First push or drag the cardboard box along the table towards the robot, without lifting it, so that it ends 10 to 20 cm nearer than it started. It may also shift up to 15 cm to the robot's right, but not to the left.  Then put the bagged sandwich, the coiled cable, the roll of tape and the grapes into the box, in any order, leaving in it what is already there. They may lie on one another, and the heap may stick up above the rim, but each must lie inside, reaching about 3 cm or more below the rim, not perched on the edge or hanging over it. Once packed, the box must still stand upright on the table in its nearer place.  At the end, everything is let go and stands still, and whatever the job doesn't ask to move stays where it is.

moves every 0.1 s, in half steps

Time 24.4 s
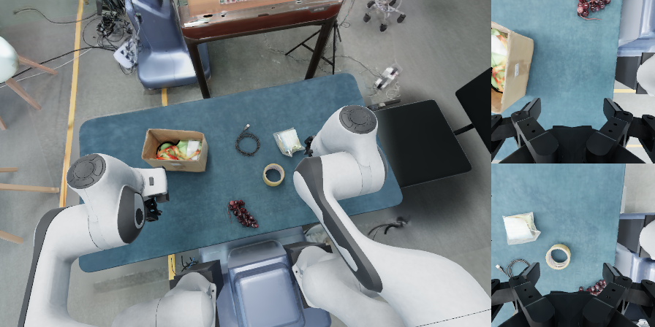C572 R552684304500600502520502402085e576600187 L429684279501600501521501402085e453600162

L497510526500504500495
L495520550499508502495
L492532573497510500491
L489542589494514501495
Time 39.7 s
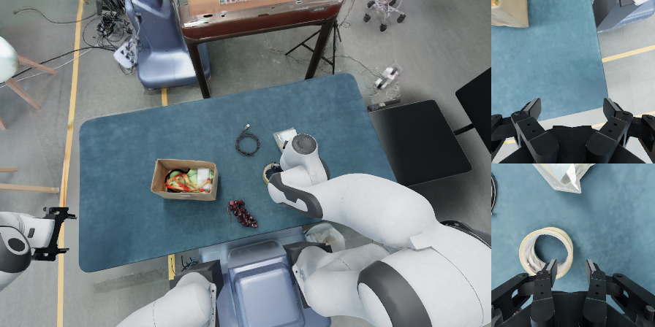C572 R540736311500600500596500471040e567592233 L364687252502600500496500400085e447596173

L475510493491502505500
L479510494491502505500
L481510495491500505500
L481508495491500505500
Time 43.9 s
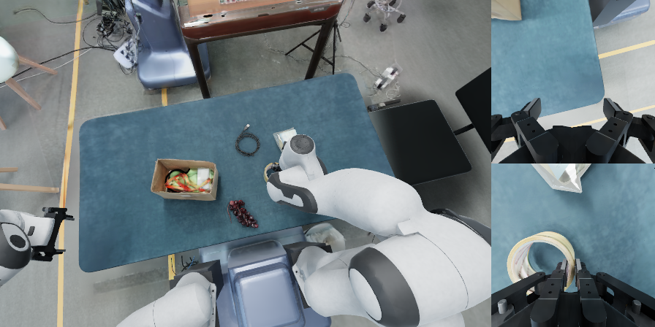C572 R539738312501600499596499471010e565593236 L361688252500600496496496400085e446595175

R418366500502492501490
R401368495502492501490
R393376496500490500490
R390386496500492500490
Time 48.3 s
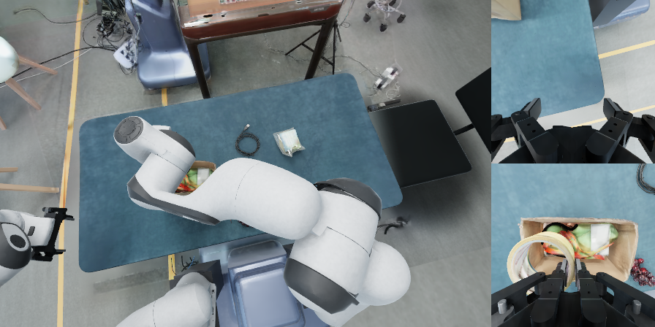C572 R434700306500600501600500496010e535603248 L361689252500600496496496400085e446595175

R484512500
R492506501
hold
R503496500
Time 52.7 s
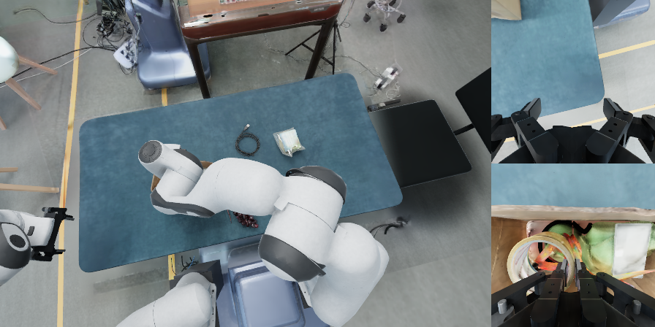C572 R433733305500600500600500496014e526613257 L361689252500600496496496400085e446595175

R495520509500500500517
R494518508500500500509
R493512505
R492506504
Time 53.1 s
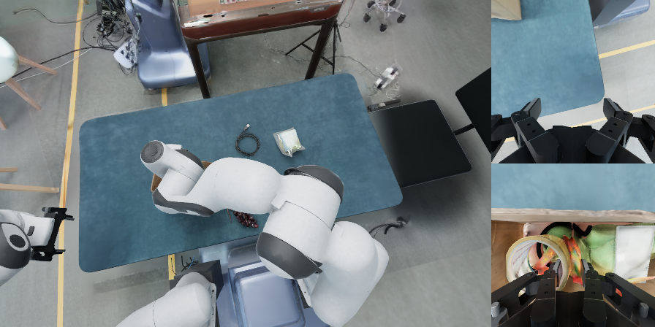C572 R434735305500600500600500496026e525614258 L361689252500600496496496400085e446595175

R493498502
R493496502
R496498502
hold
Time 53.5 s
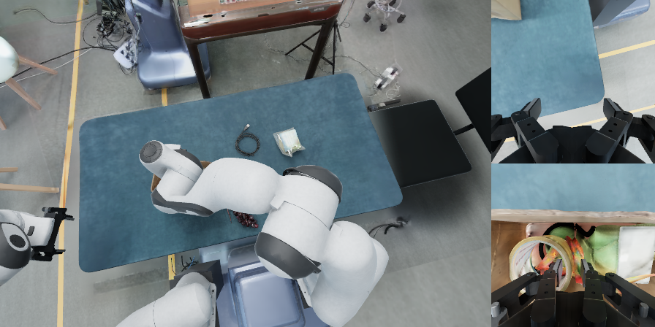C572 R432735306500600500600500496026e524614258 L361689252500600496496496400085e446595175

hold
hold
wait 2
R501452498
R501404498
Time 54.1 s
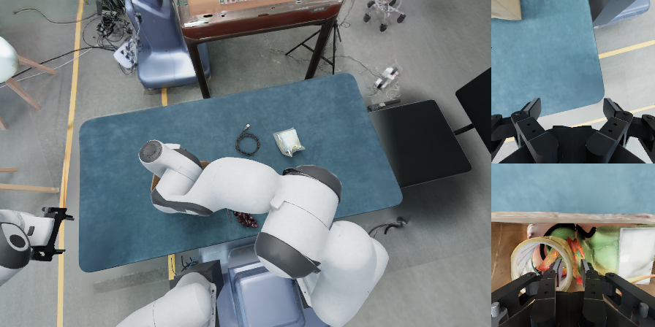C572 R432734306500600500600500496026e525614257 L361689252500600496496496400085e446595175

R503360497
R506330492
R519336492497488500500
R531358494494478501500
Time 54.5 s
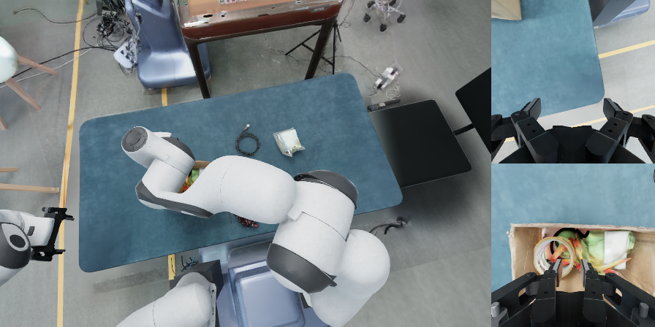C572 R432712309501600503600499499026e530608253 L361689252500600496496496400085e446595175

R552408509493476502500
R568450524492478501500
R580482534492480501500
R588500538492482501500
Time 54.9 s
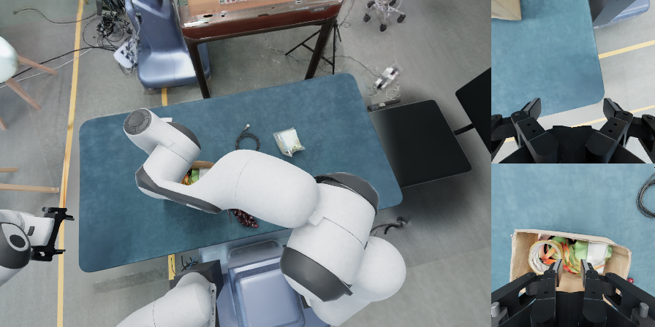C572 R440703316501600503599498511026e535605251 L361689252500600496496496400085e446595175

R589502533492480501500
R589498531493480502500
R587498529495478503505
R585498528496478505505
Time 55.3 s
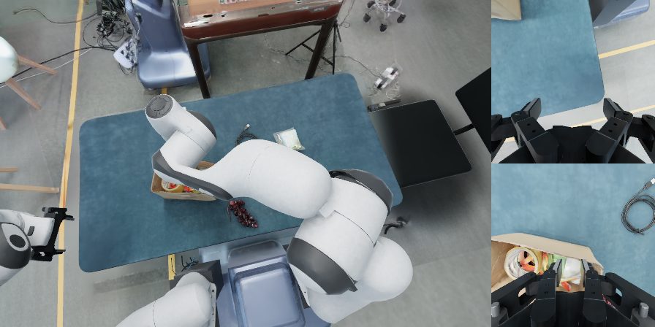C572 R452704325503600501597497522029e539603253 L361689252500600496496496400085e446595175

R584504530495478506513
R583510531497478507509
R582518533497478507508
R579524533498478506500
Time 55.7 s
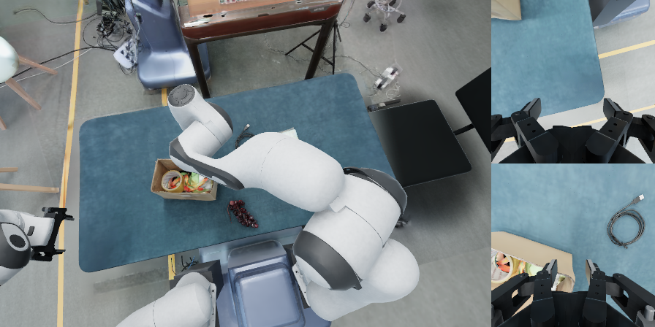C572 R463707333503600501594497534040e543603254 L361688252500600496496496400085e446595175

R576528530498480506500
R574530529498480506500
R571534529498480506500
R570538531498480506500
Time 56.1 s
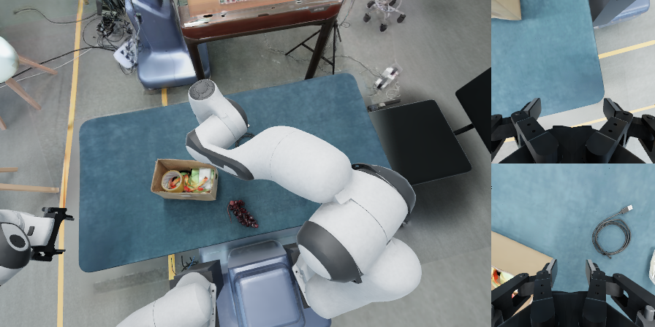C572 R475711340503600501590497544040e545603256 L361688252500600496496496400085e446595175

R566544533498482506500
R563550533498482506500
R559556535498482506500
R558560537498482506500
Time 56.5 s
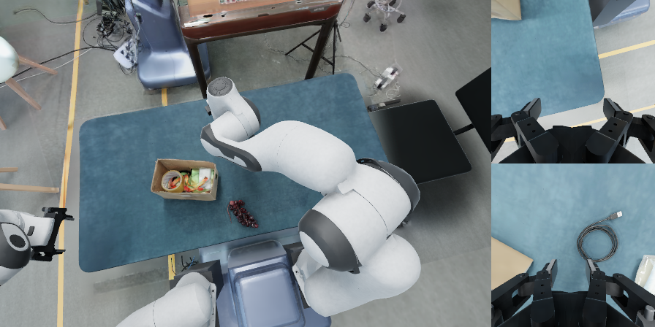C572 R485718347502600501585497553040e547604260 L361688252500600496496496400085e446595175

R559560538498482506500
R559560538498480506500
R559560538498480506500
R558558539499480504500
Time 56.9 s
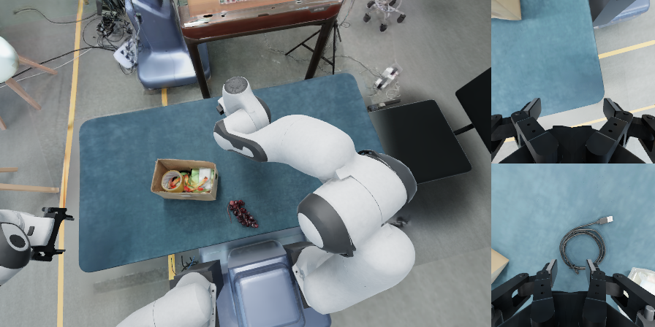C572 R494727354502600500579498561040e548607265 L361688252500600496496496400085e446595175

R557558538499480504500
R552552537499482504500
R537540530500486503500
R530534527500488503500
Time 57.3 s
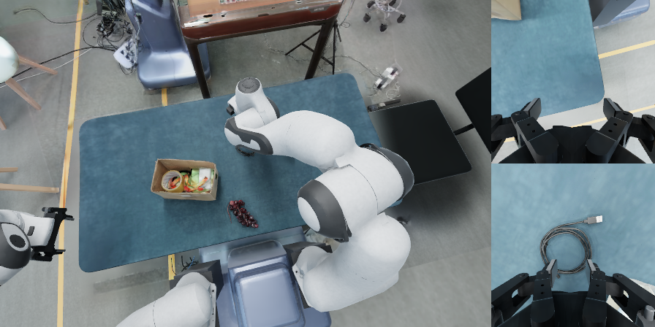C572 R503735359501600499573500568040e550610270 L361688252500600496496496400085e446595175

R521528525500486503500
R518526522500486503500
R518524519503488503500
R513518516503492503500
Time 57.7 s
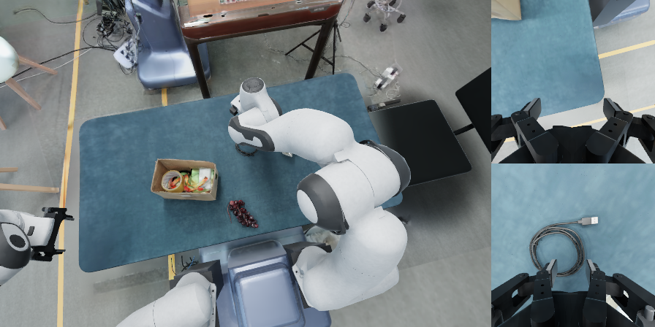C572 R505738362501600499569500572040e550612273 L361688252500600496496496400085e446595175

R511516512503490503500
R510512510500488503500
R511512512500484503500
R510514513500484503500
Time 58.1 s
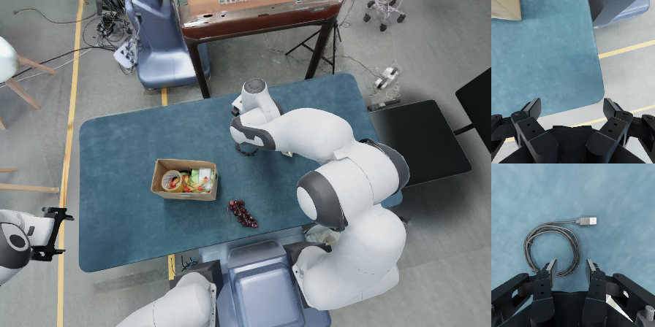C572 R507740363501600499564500576040e550613274 L361688252500600496496496400085e446595175

R510516513500484503500
R507514511502488504500
R502510507502492504500
R499506504
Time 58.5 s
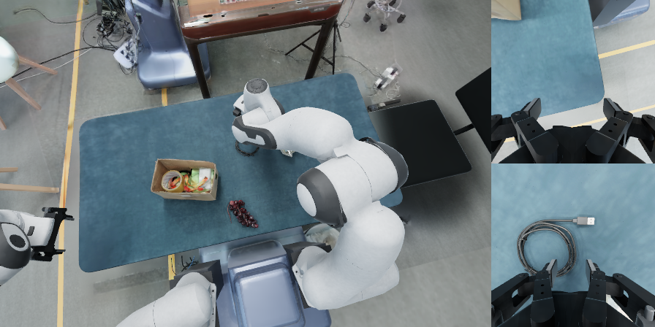C572 R509742364501600499560500580040e551614276 L361688252500600496496496400085e446595175

R496502502
R496500502
R496500502
hold
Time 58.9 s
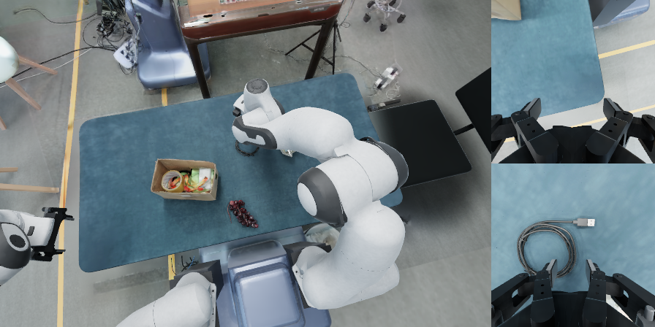C572 R508742364501600500560500580040e551614276 L361688252500600496496496400085e446595175

hold
hold
hold
hold
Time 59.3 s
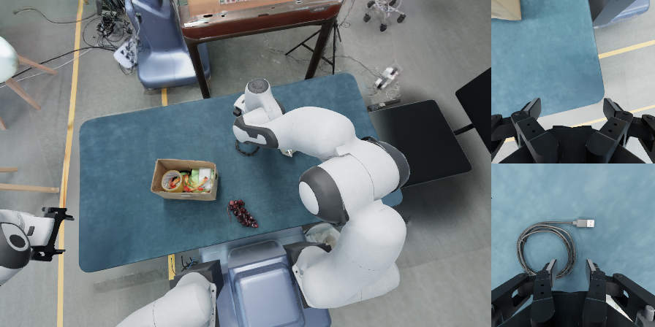C572 R508742364500600500559500580040e552614277 L361688252500600496496496400085e446595175

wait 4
R496522505500490500500
R491548511500480500500
R491562511500482500500
R491568511500490500500
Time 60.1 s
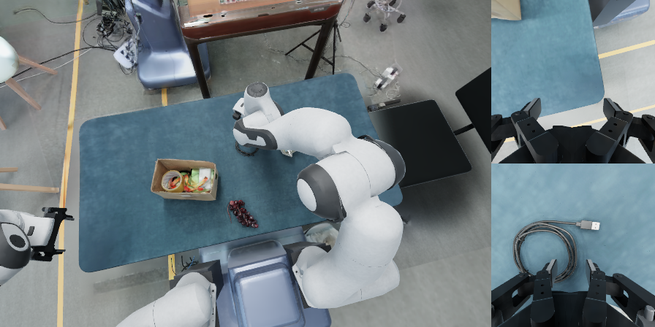C572 R508748364500600500553500585040e551616278 L361688252500600496496496400085e446595175

R493556512
R494540513
R496524515
R497514516
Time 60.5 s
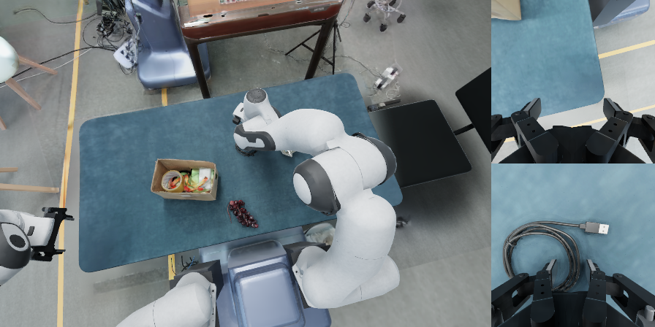C572 R507755364500600500552500585040e551620282 L361688252500600496496496400085e446595175

R499506514
R499502514
R500500513
R500500513
R500500513498500499460
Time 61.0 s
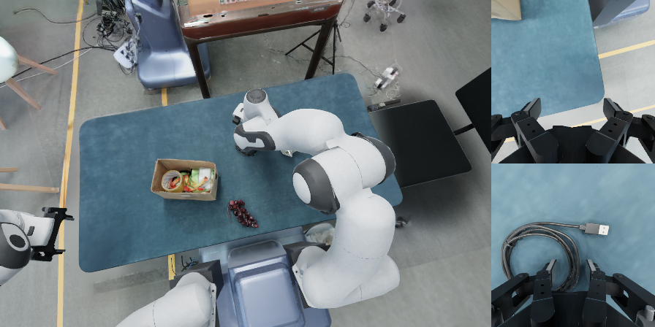C572 R507755364499600500552500585039e550621282 L361688252500600496496496400085e446595175

R500500513498500499460
R500502510498500499461
R501502506498500499475
R504502501498500499489
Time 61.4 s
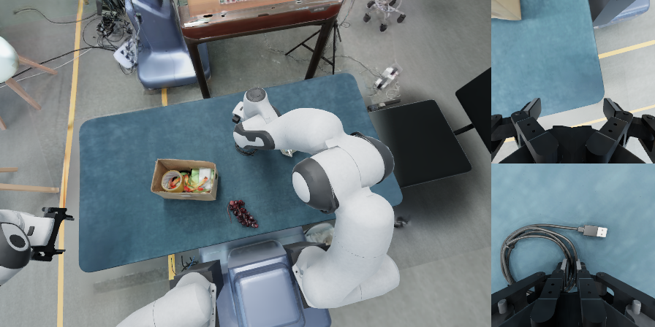C572 R506755366499600500552500585009e550621283 L361688252500600496496496400085e446595175

R503502500498500499490
R503502500498500499491
R503502500498500499491
hold
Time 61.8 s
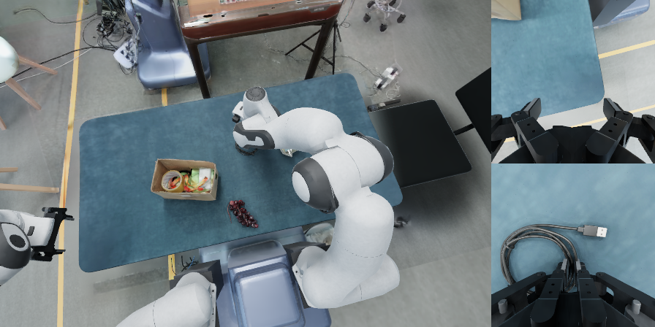C572 R507755366500600500552500585009e550621283 L361688252500600496496496400085e446595175

hold
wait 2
R501472498
R501442498
R492400488502508501491
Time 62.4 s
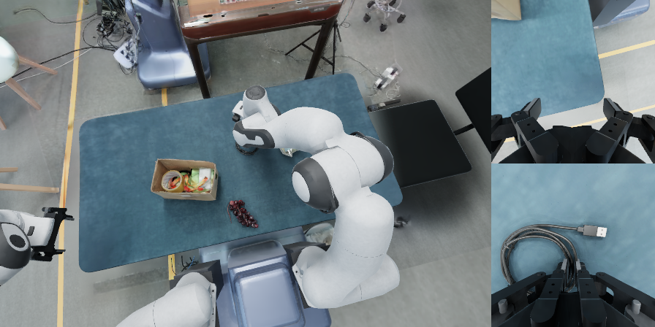C572 R507754366500600499552500585009e550620282 L361688252500600496496496400085e446595175

R480362476506514505491
R461338456508526509491
R465370448507522508491
R459376430505526509491
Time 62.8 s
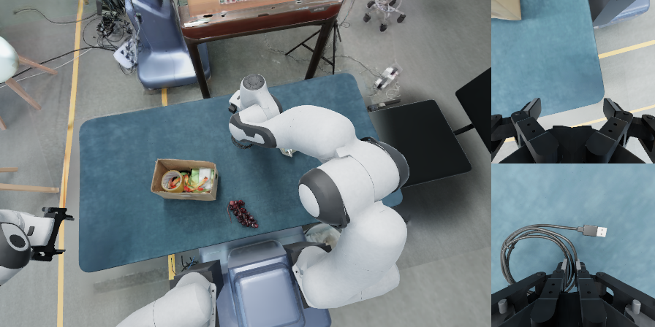C572 R503735366499600503559498581009e552613274 L361688252500600496496496400085e446595175

R455382419507532511491
R447376416507538513491
R439370407509542515491
R435368399511544514491
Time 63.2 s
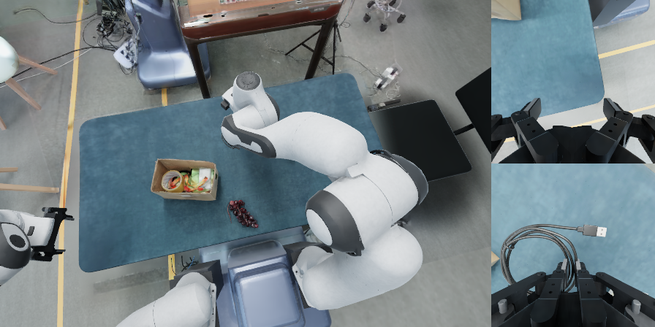C572 R494720359494599508572498570009e552604263 L361688252500600496496496400085e446595175

R437386397511540514491
R439406397510538513491
R446432402510534510491
R448448409510532510491
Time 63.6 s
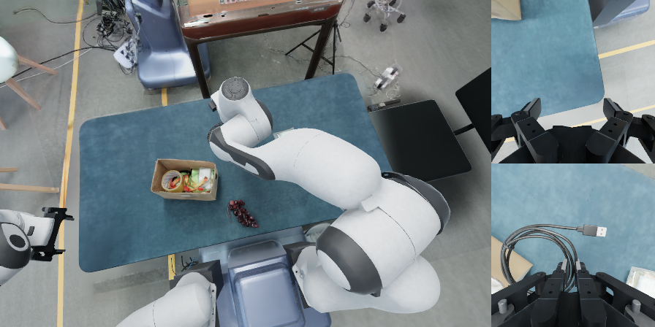C572 R484706348492599514583499556009e553598250 L361688252500600496496496400085e446595175

R447462413511530509491
R446468418514530509491
R445476419515528507491
R445480419515528507491
